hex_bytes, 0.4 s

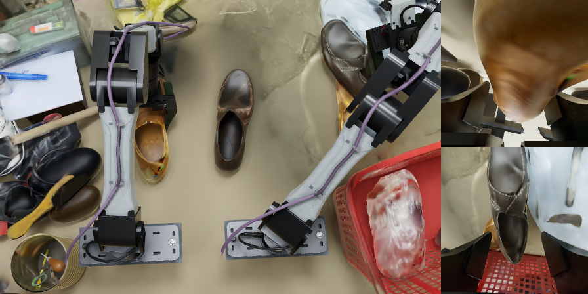R 380 1071 486, -29 90 33, 91 15 38, 86. L -183 1199 371, -13 89 -44, 97 20 12, 87. Camera 1245, 0 97 26, 100 0 0

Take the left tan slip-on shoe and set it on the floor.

8047FC7FB8008008000007267B45A87F681F80F001
